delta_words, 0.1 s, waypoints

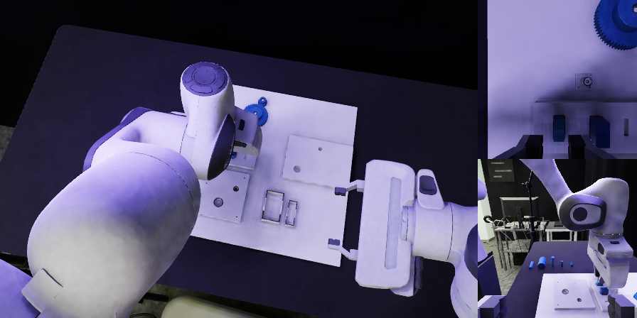R 164 596 110, -93 31 20, 21 0 98, 77. L -52 758 298, -1 100 0, 98 1 -20, 19. Camera 807, 0 94 33, 100 0 0

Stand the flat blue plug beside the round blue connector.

R right 0 tipaway 0 open 1 L right 1 down 17 away 3 tipright 1 open 3
